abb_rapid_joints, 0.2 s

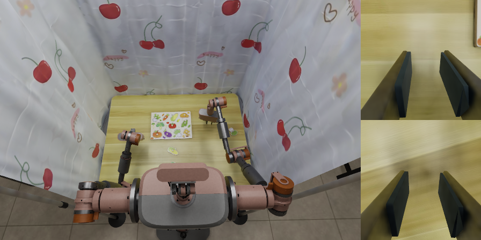R joints 144 -102 -94 -56 -9 107 25, 567 -201 66, 9 -8 -99, -28 -96 6, 27. L joints -96 -100 116 -123 16 114 -17, 448 308 90, 34 0 -94, 0 -100 0, 25. Camera -122 6 1382, 48 0 -88, -2 -100 -1
T_ROB_R: MoveAbsJ [143.6,-101.6,-94.3,-56.3,-9.4,106.5,25.0], vmax, fine, tool0;
T_ROB_R: g_MoveTo 26.8;
T_ROB_L: MoveAbsJ [-96.1,-99.7,115.9,-123.0,16.3,113.6,-16.9], vmax, fine, tool0;
T_ROB_L: g_MoveTo 25.2;

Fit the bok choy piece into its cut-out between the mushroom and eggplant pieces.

T_ROB_R: MoveAbsJ [142.2,-101.3,-90.6,-58.6,-14.1,107.4,36.6], vmax, fine, tool0;
T_ROB_L: g_MoveTo 26.0;
